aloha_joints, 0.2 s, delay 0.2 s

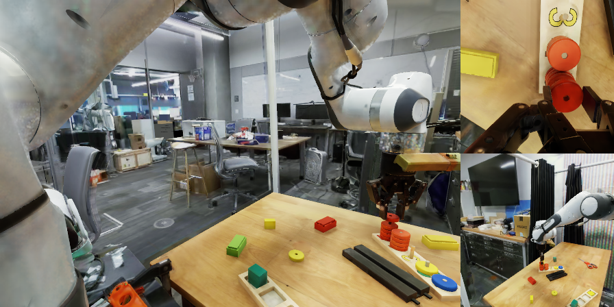R joints -19 48 9 -82 -8 129 -58, 711 -145 82, 0 0 -100, -76 65 0, 35. Camera 43 -293 366, 64 74 -20, 76 -65 -3
[-0.328, 0.840, 0.158, -1.423, -0.139, 2.243, -1.004, 0.42]

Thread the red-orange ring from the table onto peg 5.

[-0.328, 0.846, 0.157, -1.425, -0.139, 2.254, -1.004, 0.00]
